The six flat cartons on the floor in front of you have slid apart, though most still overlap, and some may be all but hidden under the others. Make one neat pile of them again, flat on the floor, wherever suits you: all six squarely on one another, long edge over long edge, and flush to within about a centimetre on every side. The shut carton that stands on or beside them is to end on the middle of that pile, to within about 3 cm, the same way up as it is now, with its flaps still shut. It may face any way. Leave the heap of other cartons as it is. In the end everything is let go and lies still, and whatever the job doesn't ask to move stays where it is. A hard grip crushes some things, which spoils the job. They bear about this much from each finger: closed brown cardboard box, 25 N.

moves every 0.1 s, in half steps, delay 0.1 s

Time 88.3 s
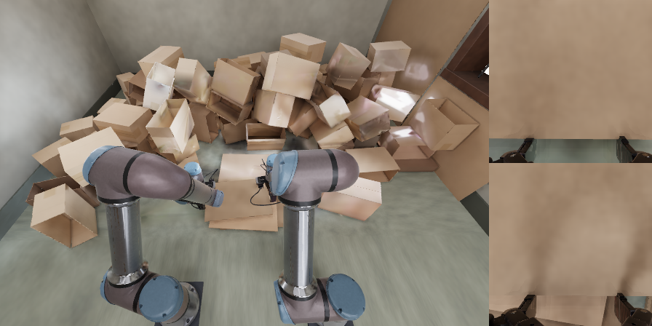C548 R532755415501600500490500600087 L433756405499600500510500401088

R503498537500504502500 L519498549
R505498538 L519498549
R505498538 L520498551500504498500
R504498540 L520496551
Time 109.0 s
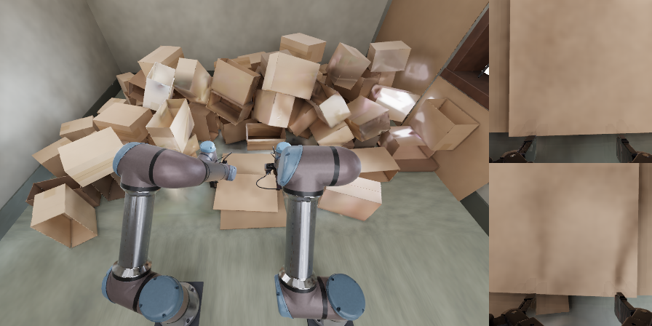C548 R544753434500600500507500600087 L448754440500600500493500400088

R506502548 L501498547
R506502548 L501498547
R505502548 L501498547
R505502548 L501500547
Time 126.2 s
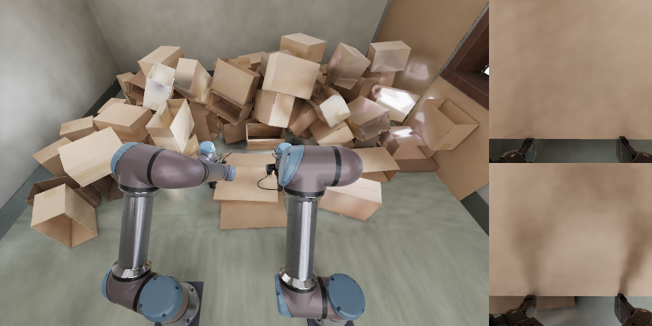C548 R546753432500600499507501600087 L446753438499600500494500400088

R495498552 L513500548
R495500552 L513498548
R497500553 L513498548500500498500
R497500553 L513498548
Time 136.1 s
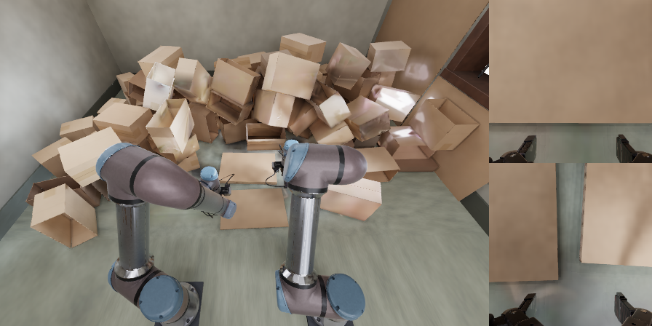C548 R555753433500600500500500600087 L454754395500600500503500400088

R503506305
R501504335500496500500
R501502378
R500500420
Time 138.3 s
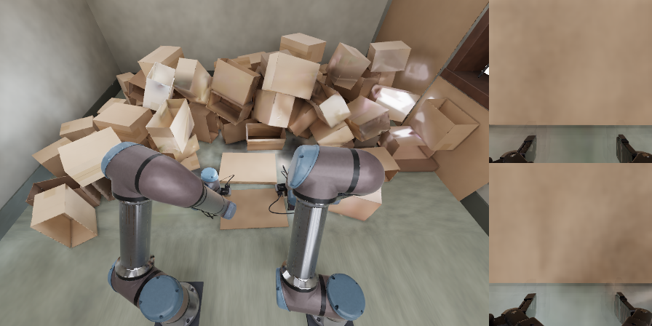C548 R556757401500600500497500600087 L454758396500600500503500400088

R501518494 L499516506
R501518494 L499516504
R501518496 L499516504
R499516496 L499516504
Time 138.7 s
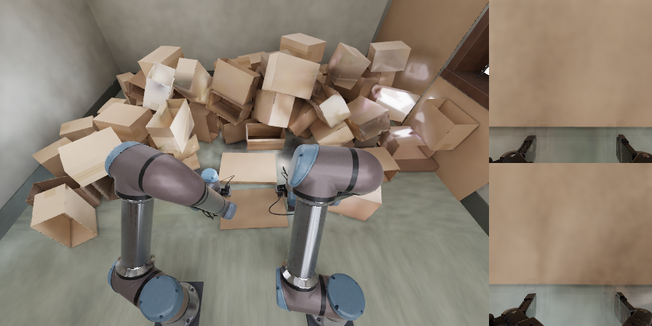C548 R556759401500600500497500600087 L454759396500600500503500400088

R499516496 L499514504
R499514496 L500514502
R499514496 L498512502
R499512496 L498510502
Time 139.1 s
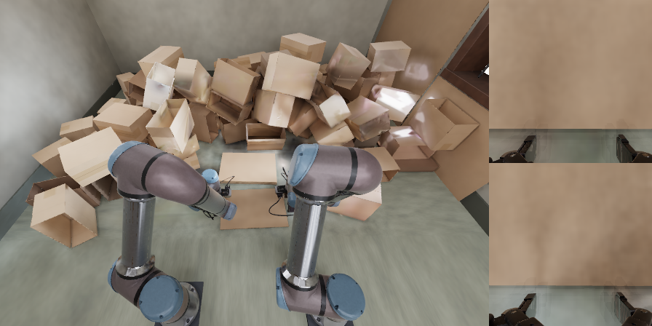C548 R556760401500600500497500600087 L454761396500600500503500400088

R499512496 L498510502
R498512498 L500510502
R498512498 L500510502
R498512498 L500510502
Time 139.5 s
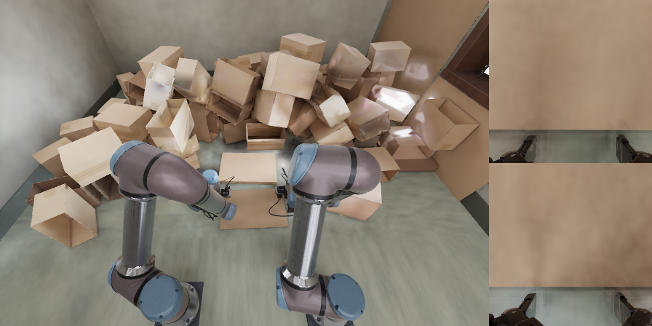C548 R556761401500600500497500600087 L454762396500600500503500400088

R498512498 L500510502
R498512498 L500510502
R498512498 L500510500
R498512498 L500510500
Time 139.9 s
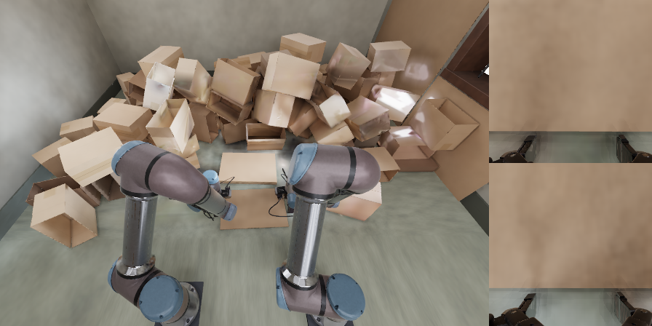C548 R556762400500600500497500600087 L454763397500600500503500400088

R498512498 L500510500
R498510498 L500508500
R498508498 L500506500
R498506498
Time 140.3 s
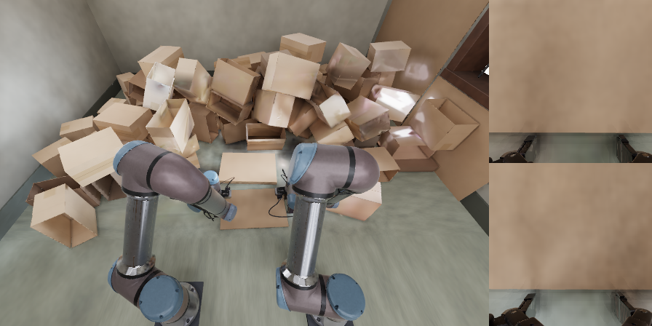C548 R556763400500600500497500600087 L454764397500600500503500400088

R498504498
hold
hold
hold
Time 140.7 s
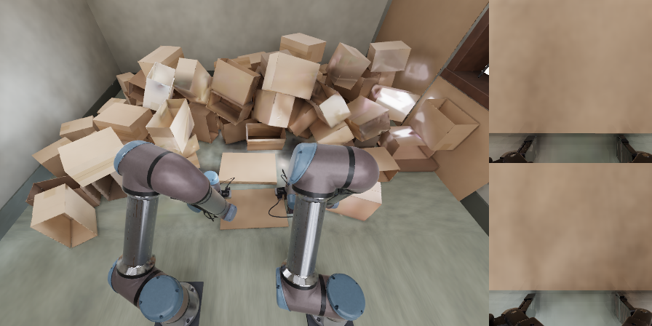C548 R556764400500600499497501600087 L454764397500600500503500400088

hold
R496500499 L504500501
R494500501 L506500501
R492500500 L510500500
R490500500 L510500500
R489498502 L510500500
R489498502 L510500500
R491498502 L508500500
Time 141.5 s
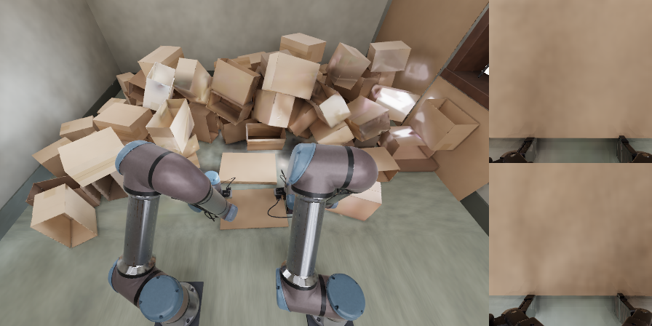C548 R555764400500600499497501600087 L455764397500600500503500400088

R491498502 L508500500
R493492503 L508492500
R493486503 L508486500
R493474503 L508474500
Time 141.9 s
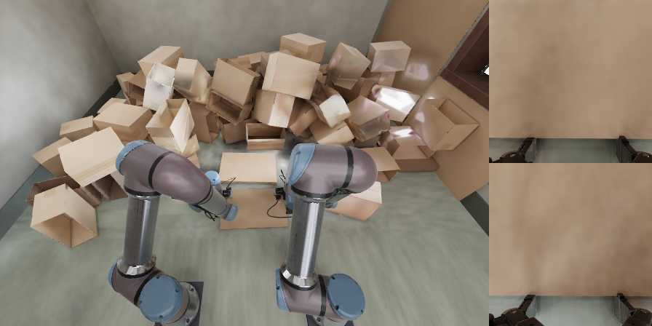C548 R555764400501600499497501600087 L455764397499600500503500400088

R493462503 L508462500
R493454503 L508456500
R493450503 L508450500
R493448503 L508448500
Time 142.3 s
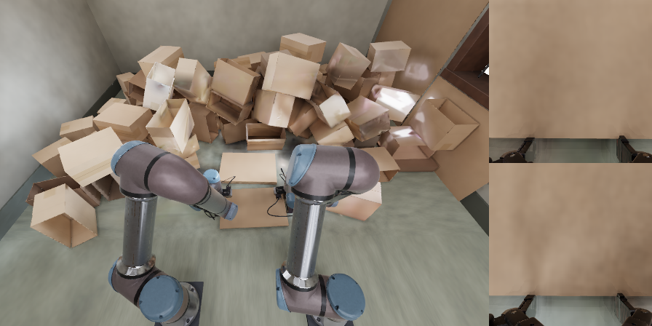C548 R555761400501600499497501600087 L455761397499600499504500400088

R493456503 L508456500
R493458503 L508458500
R493458503 L508458500
R493468503 L508468500
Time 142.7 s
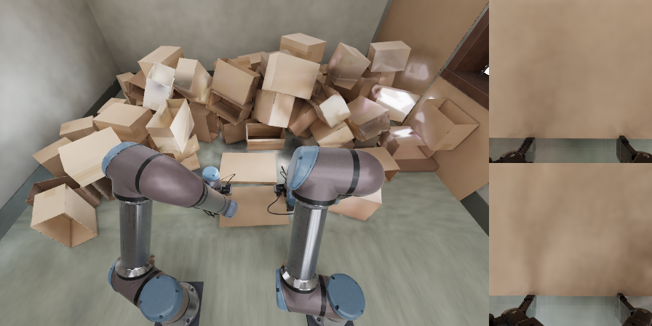C548 R555755400501600499497501600087 L455755397499600499503499400088

R493476503 L508476500
R493484503 L510484500
R493490503 L510490500
R493492503 L510492500
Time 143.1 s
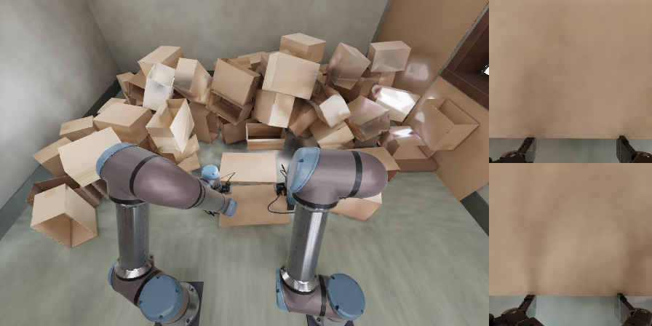C548 R555753400501600499497501600087 L455753397499600499503499400088

R493494503 L510494502
R493494503 L510494502
R493496503 L510494502
R493496503 L510494502
R493496503 L510496502
R493496503 L508496502
R493496503 L508496502
R493496503 L508496502
R493496503 L510496502
R493496503 L510496502
R493496513 L508496510
R492496521 L508496520
R492496531 L506496532
R488498536 L504496540
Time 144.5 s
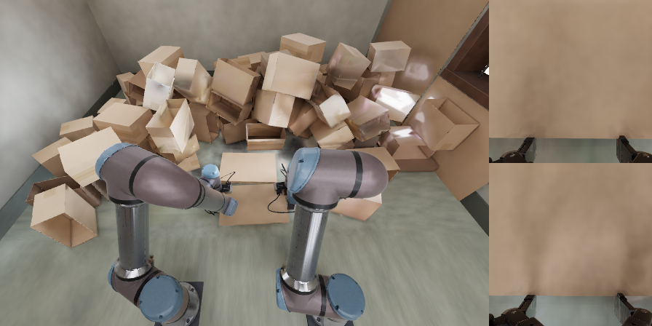C548 R555752401501600499497501600087 L455753398499600500504500400088

R487498542 L503496544
R489498545 L503498547500502498500
R489498545 L504498550
R488500547 L504498550
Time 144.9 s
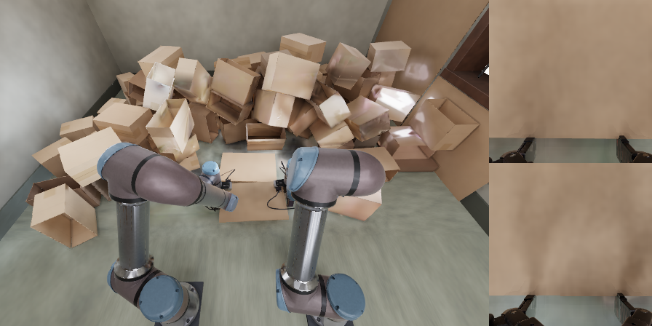C548 R555752405501600499497501600087 L455753402499600500503500400088

R488500547502502502500 L504498550
R487500542 L503498547
R487498542 L503496547500504498500
R487498542 L503496547
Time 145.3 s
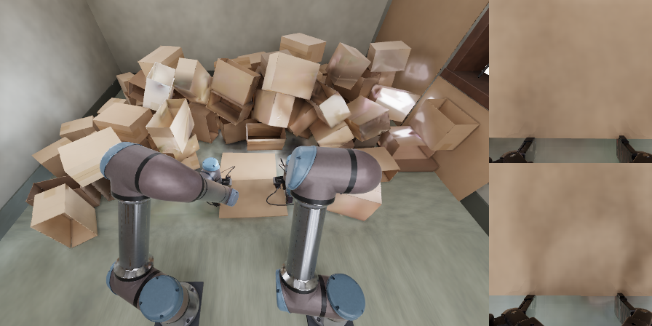C548 R554752410501600500498500600087 L454753408499600500503500400088

R487498544 L502496549
R487498544 L502498549
R486498546 L502498549
R486498546 L502498549
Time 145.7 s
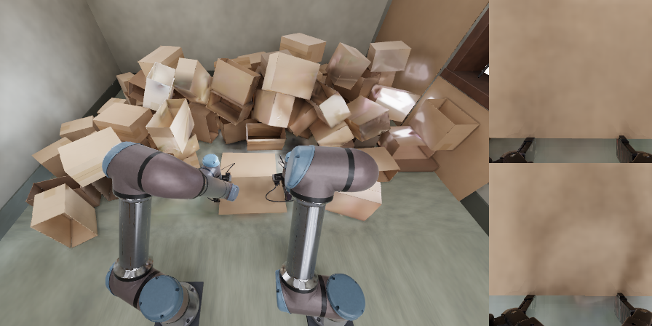C548 R554752415501600500499500600087 L454753414499600500502500400088

R486498546500502502500 L502498549
R487498542 L503498546
R487500542 L503498547
R487500542 L505498548500502498500
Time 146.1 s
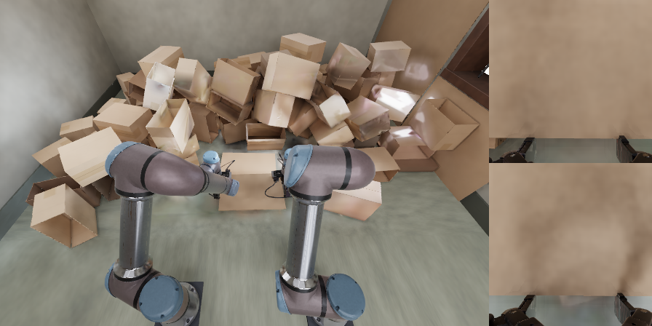C548 R553752421501600500499500600087 L453753420499600500501500400088

R487500544 L505498548
R487498544 L504498550
R487498544 L504498550
R486498546 L504498550500504498500
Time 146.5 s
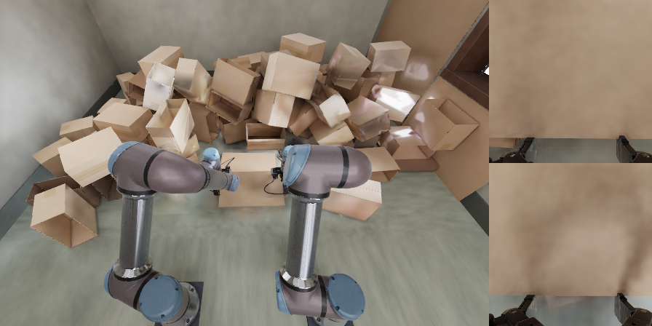C548 R553752426501600500500500600087 L453753426499600500501500400088

R486498546502502502500 L504498552
R487500542 L503496547
R487500542 L503496547
R487498542 L503498546
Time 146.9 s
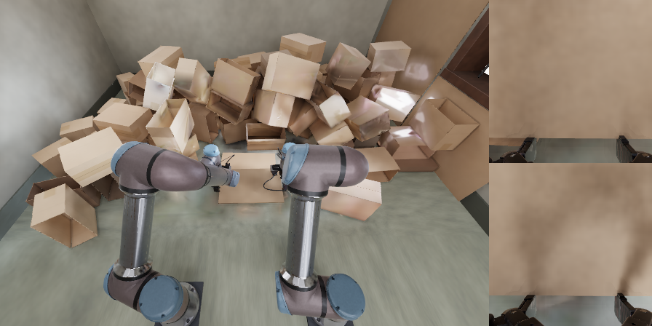C548 R552752432501600500501500600087 L452753432499600500500500400088

R487498544 L503498547
R486498546 L503498547
R486498546 L502498549
R486498546500500502500 L502498549500502498500
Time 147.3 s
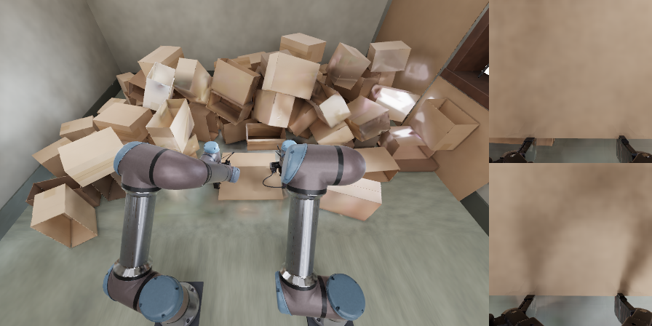C548 R552752437501600500501500600087 L452753438499600500499500400088

R486498546 L504498550
R487498542 L503498546
R487498542500502502500 L505498546
R487498542 L505498546500504498500
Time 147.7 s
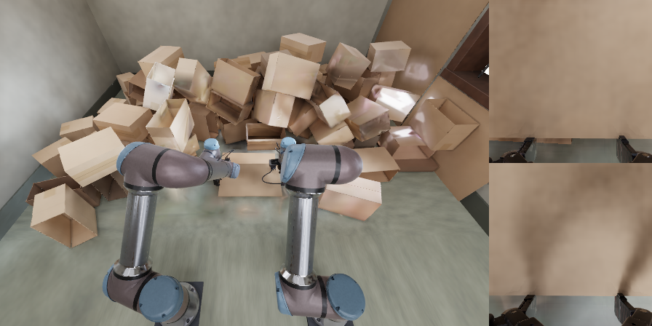C548 R552752442501600500502500600087 L451753443499600500499500400088

R487500542 L505498548
R487500544 L504498550
R487498544 L502498549
R486498546 L502498549
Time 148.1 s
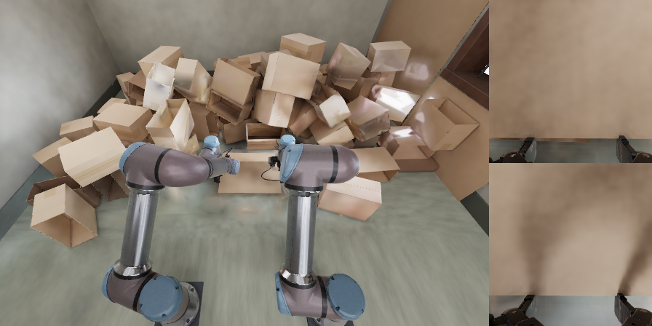C548 R551752447500600500503500600087 L451753449499600500498500400088

R485498546 L502498549
R485498542500502502500 L503498546
R485498542 L503498546
R487498542 L505498546498502500500
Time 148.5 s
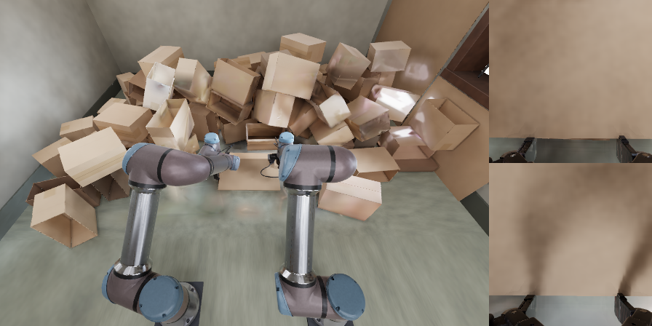C548 R551752452500600500503500600087 L450753455499600500498500400088

R487498544 L505498548
R487498544 L505498548
R485498546 L503500547500502498500
R485498546 L503500547
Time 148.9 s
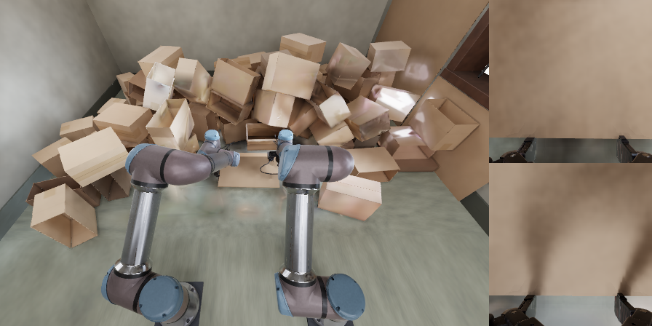C548 R550752457500600499504501600087 L450753460499600500497500400088

R485498546 L502500549500504498500
R485498542502502500500 L505498546
R485500542 L505498546
R487500542 L505498546
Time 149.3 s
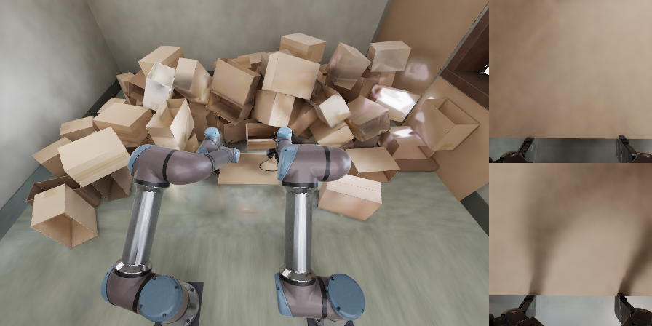C548 R550752462500600500504500600087 L450753466499600500496500400088

R487500544 L505500546
R487498544 L505500546
R486506538 L505508538
R488514530 L506516532
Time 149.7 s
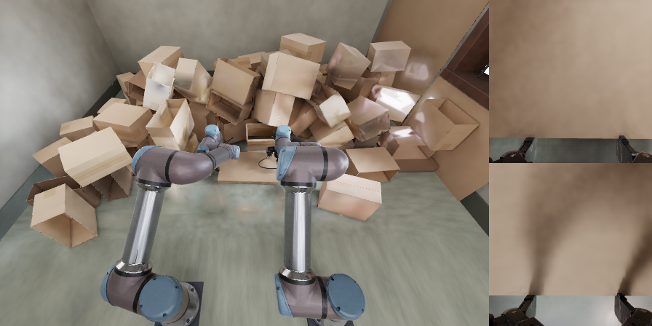C548 R549753467501600500505500600087 L449753472499600500496500400088

R488520520 L506522520
R489524512 L508526512
R488520508 L507520506
R489514506 L507514504
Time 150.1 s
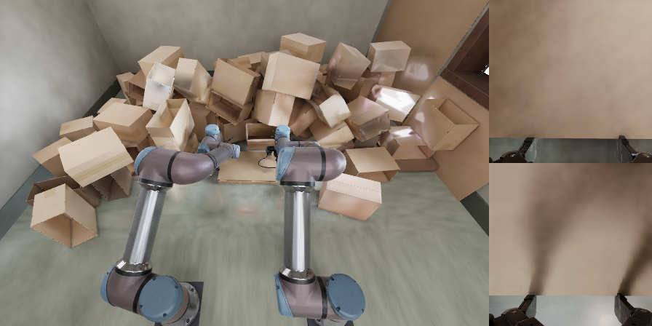C548 R549755469501600500505500600087 L449755474499600500495500400088

R495506503 L504508503
R502502502 L498504502
R506494501 L493496503
R510488500 L487488502
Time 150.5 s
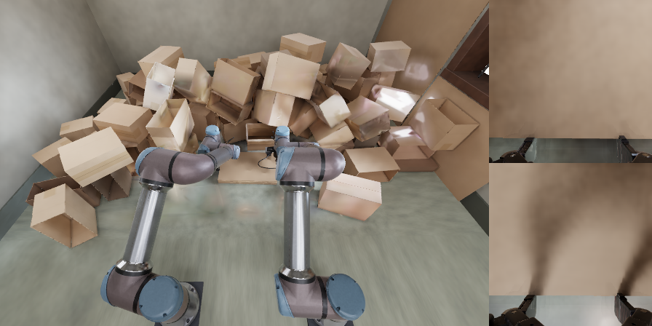C548 R549756470501600500505500600087 L449757475499600500495500400088

R512476500 L487476502
R512464500 L487466502
R512452502 L489454502
R508448502 L493448503
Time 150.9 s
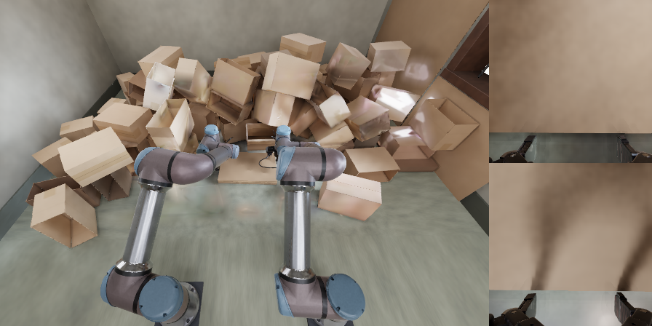C548 R550754470500600500505500600087 L448755475500600500495500400088

R506446501 L494446501
R506450501 L496452501
R504462503 L496462501
R504472503 L496474501
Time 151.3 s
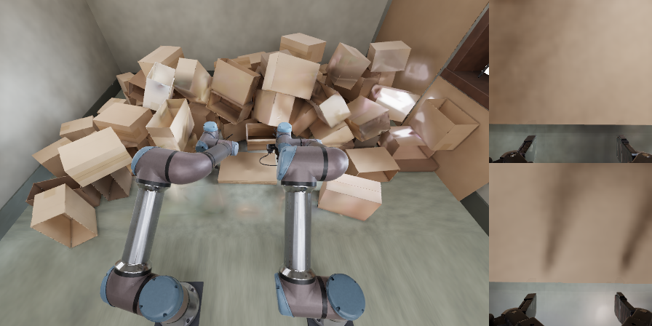C548 R550749469500600500505500600087 L447749475500600500495500400088

R503480505 L498482502
R503486505 L498488502
R503488505 L498492502
R503490505 L498494500
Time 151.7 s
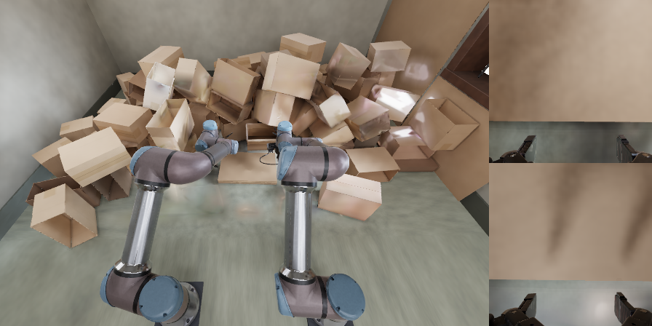C548 R550748469500600500505500600087 L447748475500600500495500400088

R501492504 L498496500
R502494502
R500496502
hold
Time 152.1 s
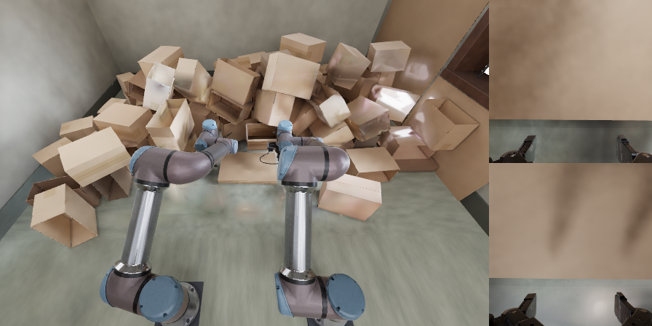C548 R551747470500600500505500600087 L447747475500600500495500400088

L500504498
L500504498
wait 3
R520488490498502502500
R574450466497506504500
R648400424498510508500
R719352367498514510500
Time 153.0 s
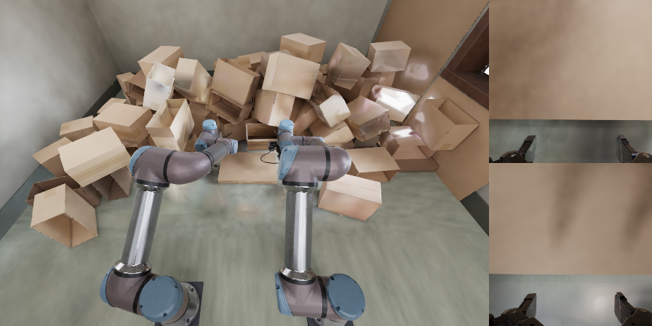C548 R555743468499600500506500600087 L447747475500600500495500400088

R690370380500512508500
R714352333500516510500
R655394368500512508500
R668382326500514510500
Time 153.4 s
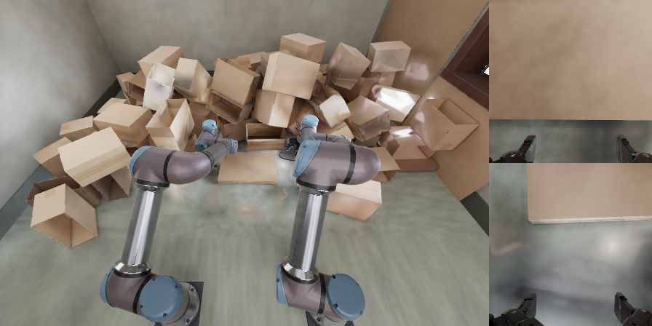C548 R578728454496600500511501599087 L447747475500600500495500400088

R622414364500510508500
R626408332502512509500
R613416325502512509500
R592430341503512507500
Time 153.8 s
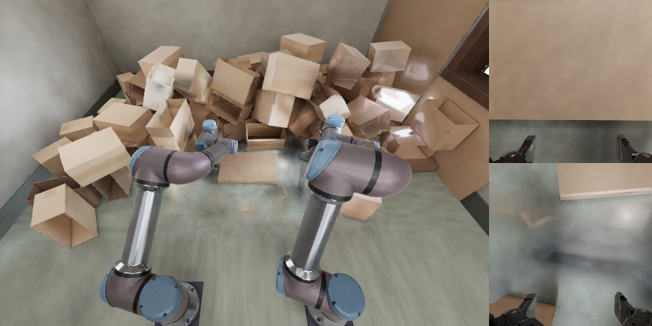C548 R597714434492600501517501599087 L447747475500600500495500400088

R563452382503510505500
R536472424502506502500
R519486459
R508494479
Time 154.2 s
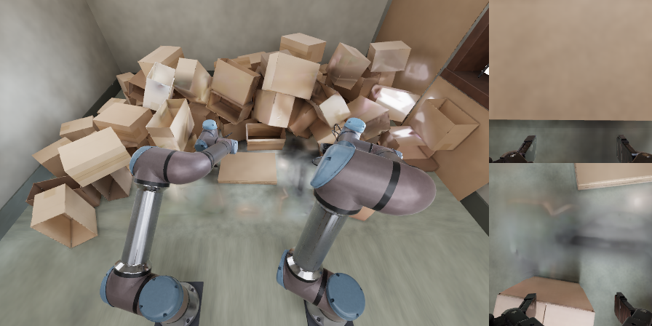C548 R604708421490599502520500598087 L447747475500600500495500400088

R504498489
R501500494
R501502496
hold
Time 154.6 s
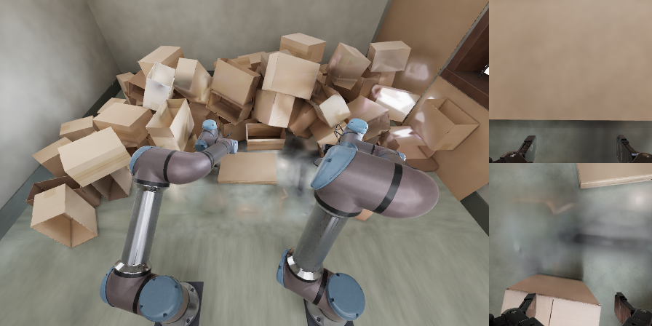C548 R605708419490599502521500598087 L447747475500600500495500400088

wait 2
R519500498500502502500
R572496486499504504500
R648494463501508506500
R728490432500514510500
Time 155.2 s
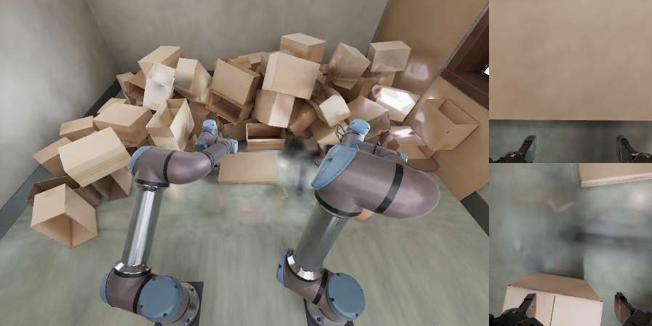C548 R608708418489599502521500598087 L447747475500600500495500400088

R701492437500512508500
R742488407502516511500
R762486376504518511500
R711488394502514509500
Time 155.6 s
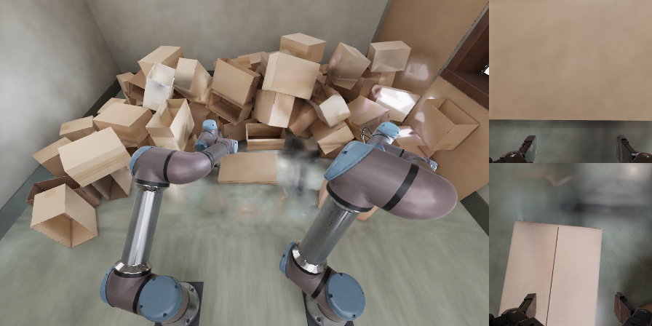C548 R633707410486599503526501596087 L447747475500600500495500400088

R720488372504516509500
R698488369504514509500
R667490383505512507500
R618494412503508505500
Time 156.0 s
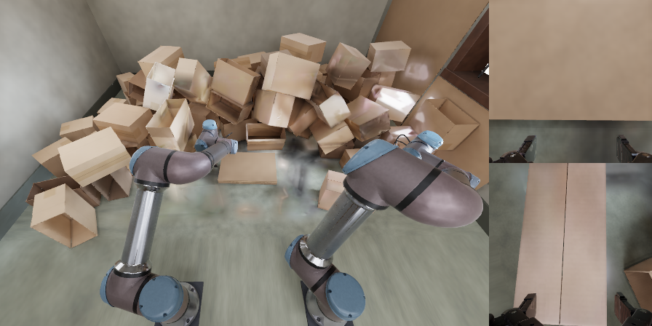C548 R660705396482598506533501595087 L447747475500600500495500400088

R572496445503506505500
R539498471
R519500486
R509500494
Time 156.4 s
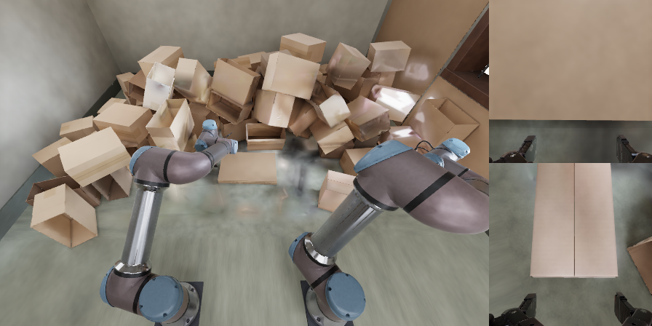C548 R671704387480598508535500593087 L447747475500600500495500400088

R505500497
hold
hold
L526494501500502500500
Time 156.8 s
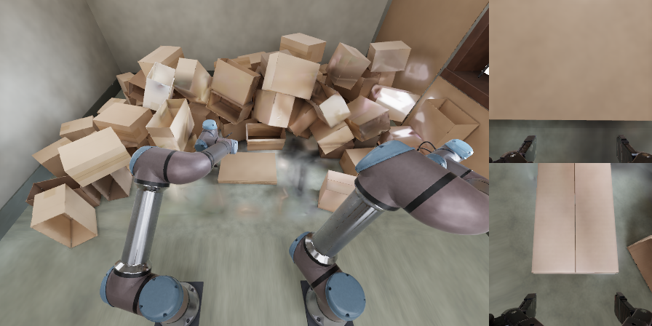C548 R672704386480598508536500593087 L447747475500600500495500400088

L597476504501506496500
L704450501502512492500
L828420483502518488500
L792428482502516490500
L724444481502512492500
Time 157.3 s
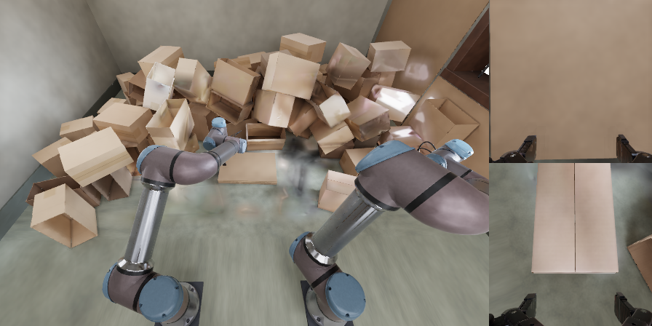C548 R672704386480598508536500593087 L467743475502600500491500400088

L787426453502516490500
L721442457502512492500
L833412411500518488500
L767428422500514490500
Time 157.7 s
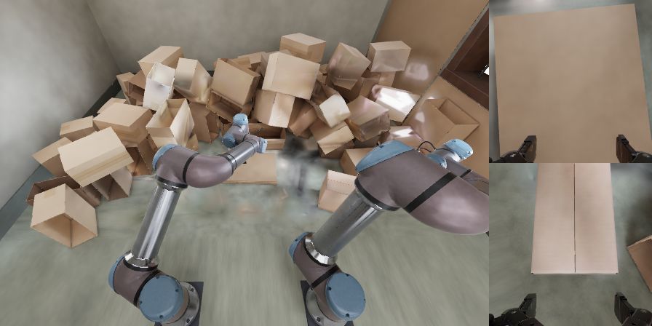C548 R672704387480598508536500593087 L499735471506600501485502401088

L705444436500510492500
L778422387498516489500
L717438408498512491500
L810408341495520487500
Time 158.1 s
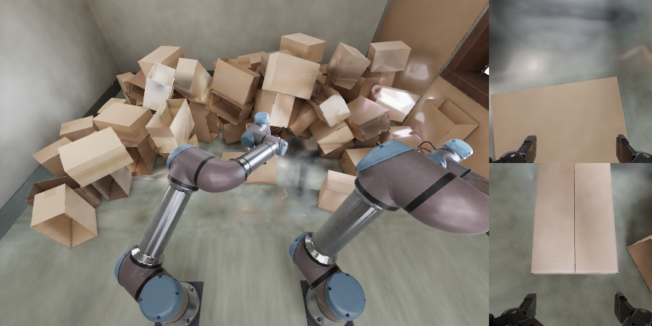C548 R672704387480598508536500593087 L529727462510599500480502402088

L744426366496516489500
L683442394498512491500
L723426350496514491500
L669442381497510493500
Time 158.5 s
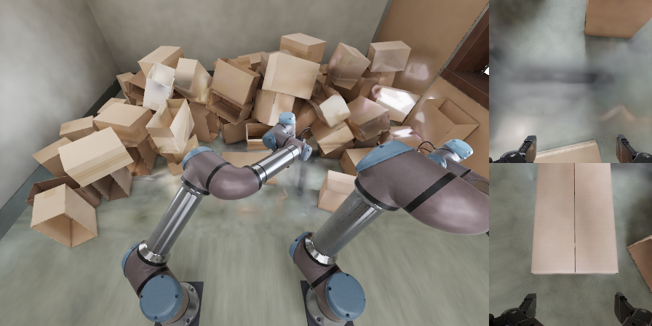C548 R672704387480598508536500593087 L559718446514599498473502404088

L716424330494514491500
L666440365495512493500
L674436346495512493500
L644446364495512495500
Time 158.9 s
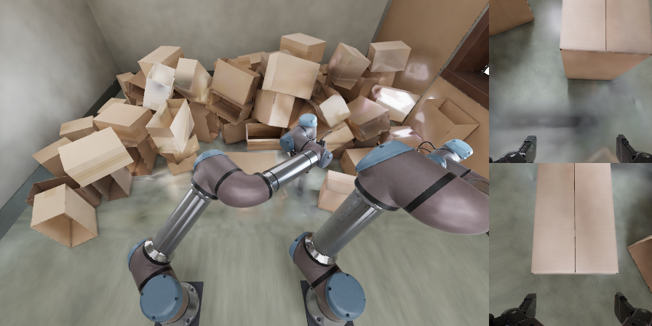C548 R672704387480598508536500593087 L582711430517598495468501405088

L604458399497508495500
L567472432496506497500
L536484463
L518490481
